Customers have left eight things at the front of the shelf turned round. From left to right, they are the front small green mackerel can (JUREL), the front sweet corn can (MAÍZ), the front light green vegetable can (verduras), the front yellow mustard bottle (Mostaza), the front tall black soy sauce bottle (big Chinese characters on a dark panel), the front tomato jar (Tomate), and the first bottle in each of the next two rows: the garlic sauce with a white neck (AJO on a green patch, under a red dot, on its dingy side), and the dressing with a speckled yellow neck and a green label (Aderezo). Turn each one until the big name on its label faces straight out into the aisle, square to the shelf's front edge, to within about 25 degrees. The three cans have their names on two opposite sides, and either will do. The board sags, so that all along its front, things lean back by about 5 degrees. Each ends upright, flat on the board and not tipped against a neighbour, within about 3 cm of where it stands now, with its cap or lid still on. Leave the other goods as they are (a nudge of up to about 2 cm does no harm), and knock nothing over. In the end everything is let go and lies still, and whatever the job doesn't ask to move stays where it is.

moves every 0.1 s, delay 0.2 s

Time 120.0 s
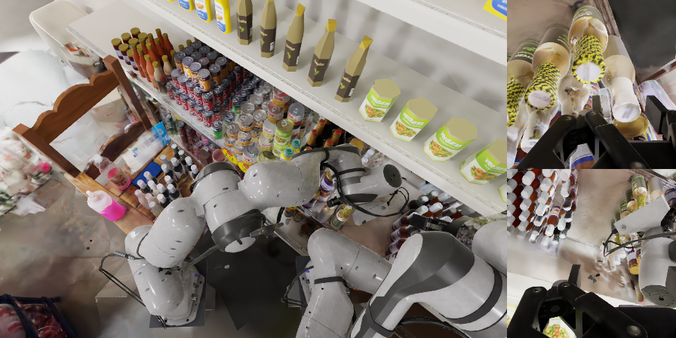C561 R607656296521588542406505535089e533682214 L582751348483597516409490459052e484646306

L502472494503518497500
L497476495502532497500
L494480498501544497500
L490486501499554498500
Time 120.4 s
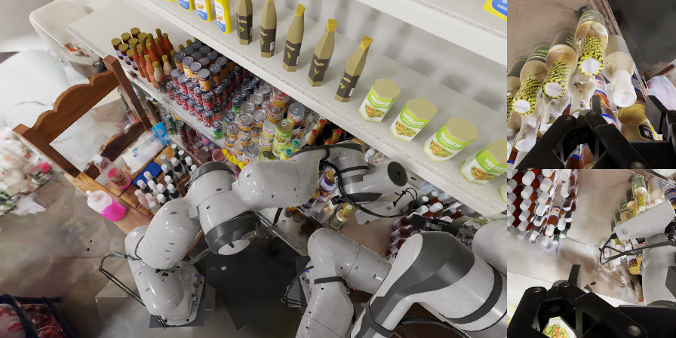C561 R607656296521588542406505535089e533682214 L585741346489598518404494473052e480642304

L487492502498560498500
L486501502498564497500
L486508499496565497500
L487514496495560497500
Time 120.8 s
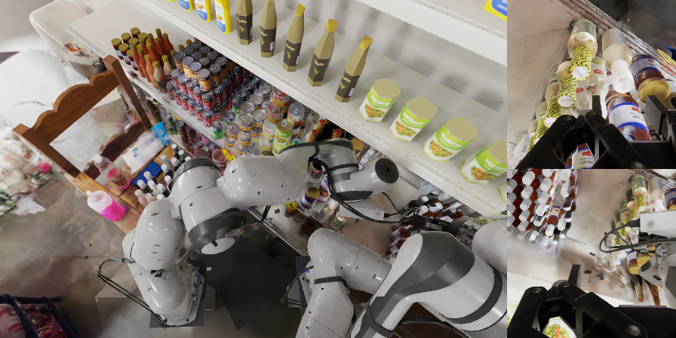C561 R607656296521588542406505535089e533682214 L584737348503598518405497531052e473637304

L488516495495555497500
L492514495496543497500
L495512494497532498500
L498508494499519498500
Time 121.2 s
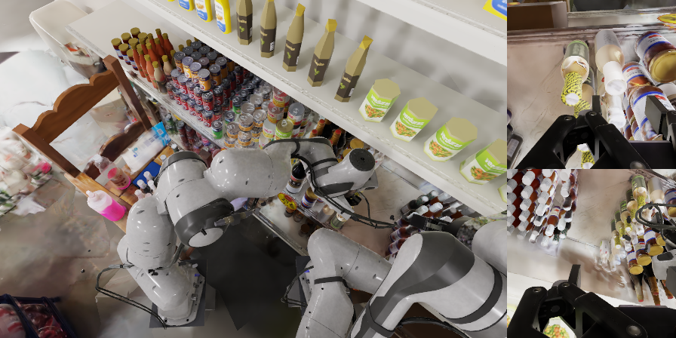C561 R607656296521588542406505535089e533682214 L581740348512599508437502578052e467634307

L500505493499510498500
L501504493499505499500
L501504494
L500503495
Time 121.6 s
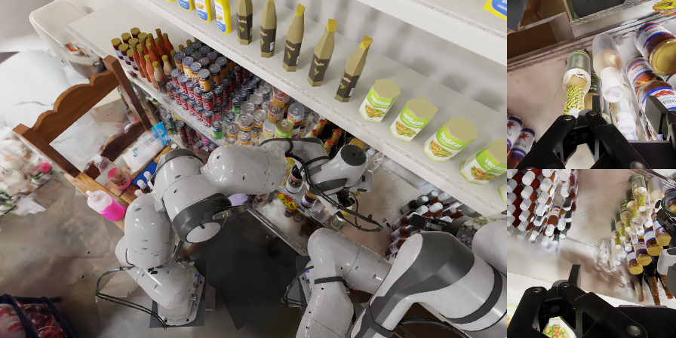C561 R607656296521588542406505535089e533682214 L580741348514599505450503586052e465634308

L500504495
L500503496
L500503498
hold
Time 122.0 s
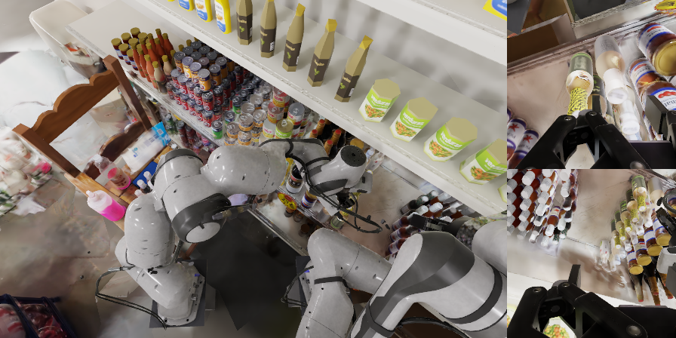C561 R607656296521588542406505535089e533682214 L580742347514599504451503587052e465634308

hold
hold
hold
hold
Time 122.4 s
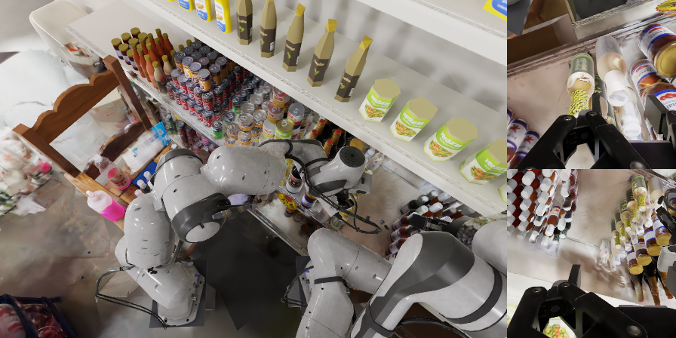C561 R607656296521588542406505535089e533682214 L580742347515599504451504587052e465634308

L501501500
L501503500
L502509501
L503515501
L504523502
L506529504
L507532506
L508532507
